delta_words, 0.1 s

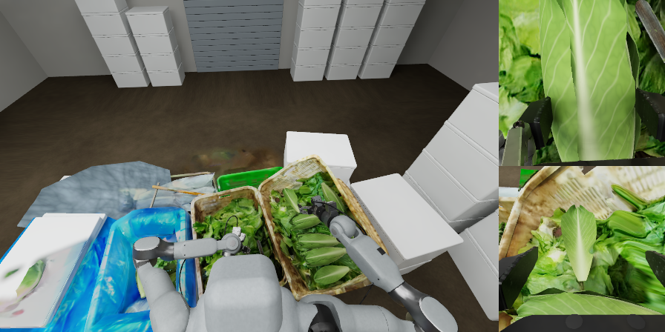R 291 981 634, -24 59 77, 95 -1 30, 100. L -67 1240 473, 12 97 23, 97 -6 -25, 67. Camera 1616, -1 73 68, 100 2 0

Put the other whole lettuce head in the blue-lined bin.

L left 26 up 36 near 2 tipaway 1 ccw 2 close 10
